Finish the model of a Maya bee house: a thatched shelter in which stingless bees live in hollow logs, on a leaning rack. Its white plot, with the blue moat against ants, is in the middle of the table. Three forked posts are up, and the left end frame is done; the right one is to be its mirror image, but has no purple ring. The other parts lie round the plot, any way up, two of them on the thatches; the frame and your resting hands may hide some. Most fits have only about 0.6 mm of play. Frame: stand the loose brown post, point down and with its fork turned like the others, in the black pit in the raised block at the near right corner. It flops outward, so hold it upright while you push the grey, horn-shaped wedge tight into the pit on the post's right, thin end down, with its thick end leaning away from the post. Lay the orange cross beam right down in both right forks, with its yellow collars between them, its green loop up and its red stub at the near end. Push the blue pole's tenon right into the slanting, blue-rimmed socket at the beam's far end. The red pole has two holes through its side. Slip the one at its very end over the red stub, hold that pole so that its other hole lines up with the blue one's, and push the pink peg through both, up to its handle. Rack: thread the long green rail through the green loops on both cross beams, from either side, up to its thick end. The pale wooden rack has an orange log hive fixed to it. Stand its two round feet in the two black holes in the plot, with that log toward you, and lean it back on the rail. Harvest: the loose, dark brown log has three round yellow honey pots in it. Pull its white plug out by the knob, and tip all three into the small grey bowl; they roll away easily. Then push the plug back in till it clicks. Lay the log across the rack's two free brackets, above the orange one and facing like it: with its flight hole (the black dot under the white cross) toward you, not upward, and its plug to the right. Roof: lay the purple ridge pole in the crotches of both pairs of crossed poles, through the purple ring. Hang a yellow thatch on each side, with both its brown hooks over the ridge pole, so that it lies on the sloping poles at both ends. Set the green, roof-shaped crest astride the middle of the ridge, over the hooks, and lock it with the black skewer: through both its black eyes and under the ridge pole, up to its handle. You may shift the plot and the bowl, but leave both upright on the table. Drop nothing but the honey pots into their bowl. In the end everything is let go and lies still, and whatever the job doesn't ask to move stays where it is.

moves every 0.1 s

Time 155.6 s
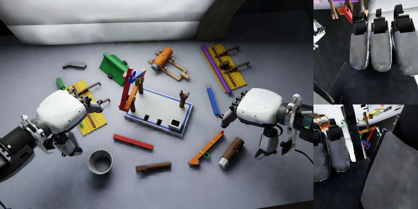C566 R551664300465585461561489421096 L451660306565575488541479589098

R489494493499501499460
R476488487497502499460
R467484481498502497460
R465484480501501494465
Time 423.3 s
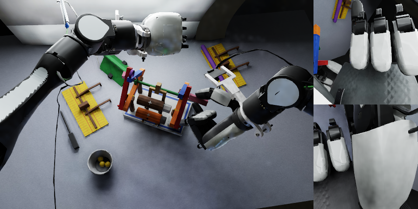C566 R520643318468556577532430564012 L494637358499598520598496522091

R502501498
hold
hold
hold
R501501500499500499518 L489502499498498499500
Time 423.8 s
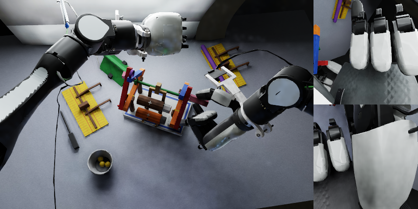C566 R521643318468556576531430564012 L494637358500598520597496522091

R500500500499500499518 L478504498496496498500
R501495496500500500513 L466504497496493499500
R503489493501500500508 L460504496496492500500
R502489493501500500506 L469502497498495500500
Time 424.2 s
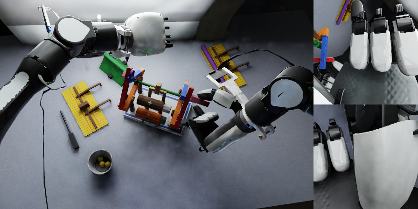C566 R521642316469557576531431565018 L482638357500599515595496530091

R504489493501500500505 L468502496498494500500
R505488492 L465502494497493499500
R504490493500501501500 L472501494498495499500
R509486499498503502500 L471503493498494498500
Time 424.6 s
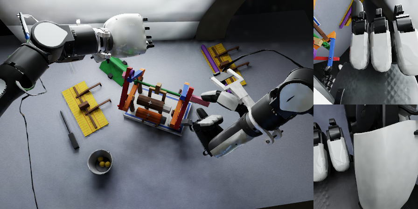C566 R522638313469557576532431565019 L471639355500599512593496537091

R514481503496505503500 L472505490498494497500
R523479509494508506508 L482505492498496498500
R530481514492510508508 L491502497
R537494519491513508507
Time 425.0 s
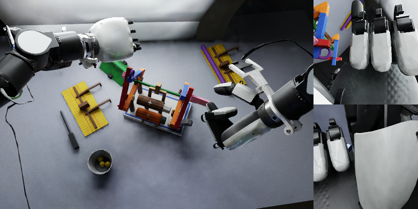C566 R529631315470562572543441568022 L465640352501599510591495541091

R539505522491515508505 L502500499
R528507516494511504500 L502500499
R525512517494512503500 L502500499
R522516520492514505500
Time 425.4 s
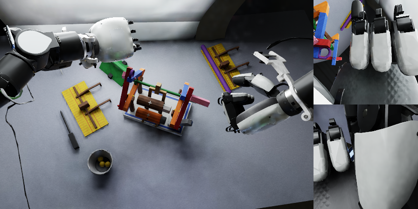C566 R539633322476567570559453565023 L465640352501599510591495541091

R522522523490516505500
R523525525490516503500
R516529525489515503500
R511532524488514504500
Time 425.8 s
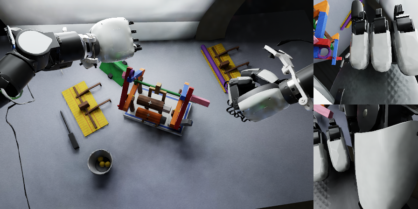C566 R546642331486576564575466557023 L465640352501599510591495541091

R505535522488512504500
R503538521489511504500
R501530515492508502500
R501532513493508502500
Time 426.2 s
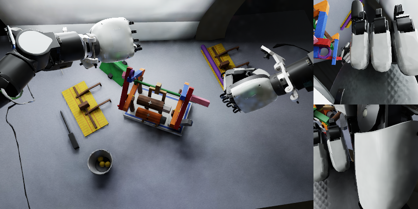C566 R547653338490582556584478549023 L465640352501599510591495541091

R500533512494508504500
R502534512494508503500
R502523506496504501500
R501519504498503501500
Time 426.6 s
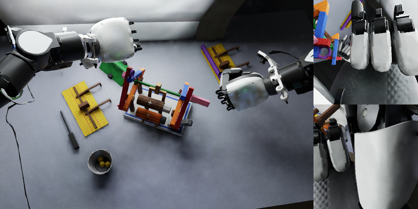C566 R548663341491585552589484543023 L465640352501599510591495541091

R500518504499503502500
R502518505499504501500
R503517503499503500500
R501513503
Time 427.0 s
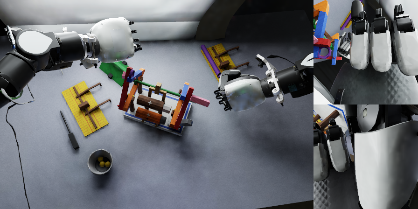C566 R549668343491585551591486539023 L465640352501599510591495541091

R501508502
R500507502
R499507502499501500500
R499508502
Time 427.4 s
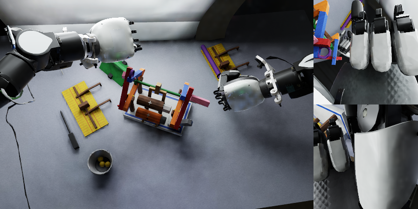C566 R549671344492585551591486538023 L465640352501599510591495541091

R498508502
R499508501
R499505501
R499502500
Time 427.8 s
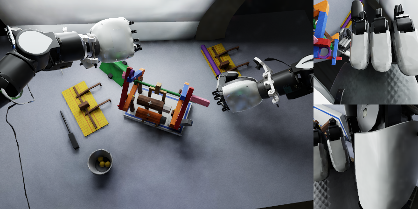C566 R549673344492586551591486538023 L465640352501599510591495541091

hold
hold
R499506502
R499513503
R499517503
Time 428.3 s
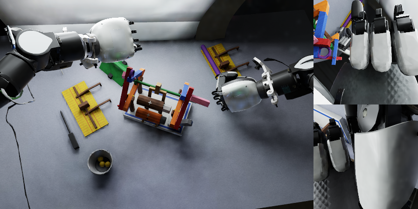C566 R549675345492585551592486538023 L465640352501599510591495541091

R498519503
R497514502
R498509501
R497506499500499501475
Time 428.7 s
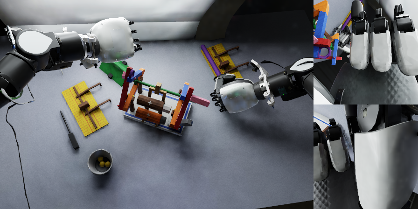C566 R549679346492585551591486538020 L465640352501599510591495541091

R498506497499499501475
R498507496499500500487
R498508495499500500493
R498508494499499499493
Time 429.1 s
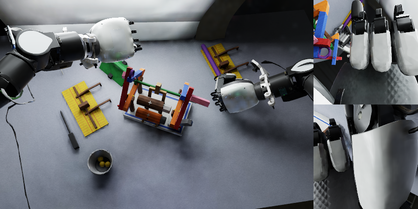C566 R549679346490585552592488537013 L465640352501599510591495541091

R499510494499499499493
R498509494
R498509494
R498500498
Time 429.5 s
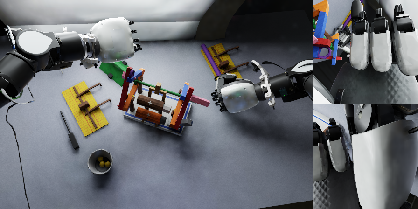C566 R549679346490585552592488537013 L465640352501599510591495541091

R499491501
R499483501
R499477502
R500482503
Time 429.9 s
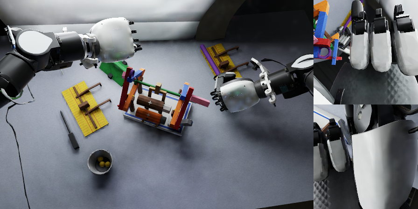C566 R548675346491586550591487539013 L465640352501599510591495541091

R501490503
R501497501
hold
hold
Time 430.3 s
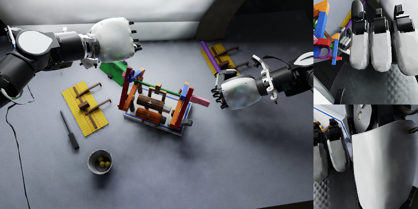C566 R548673346491586550591487539013 L465640352501599510591495541091

hold
hold
R500488494500501502493 L504491496499498494460
R498475487499502505493 L507482491497496489460
R498466481498502506493 L502482484497495487460
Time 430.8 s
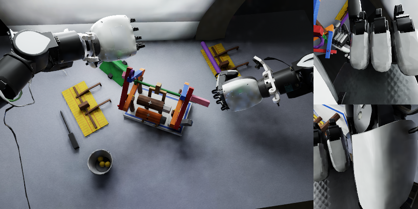C566 R547669342489587549592491538012 L469637349511599508589487543060

R499463480499502505493 L493487481498494489467
R500466481500502504493 L488491481497494490479
R499467479 L487492477497495490491
R498468477502501501493 L488492472497495490500
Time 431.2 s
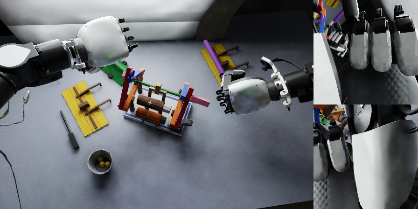C566 R546657335486587548593495536012 L467632341525597506584476549033

R497468476 L489492470497496490500
R496469475504501499493 L494492469497497490500
R495469475505502498493 L499492467497498489500
R493469475506502499493 L502493466497499489500
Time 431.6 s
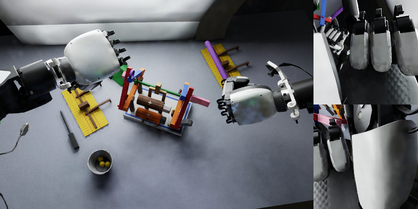C566 R544647325488585551593492535012 L467630329537593505579466551033

R491469474507500499493 L508493466496500489500
R490471473508500497493 L512492468497500489500
R489472474508500497493 L514492469497501489500
R484474472507498498493 L516493469496502488500
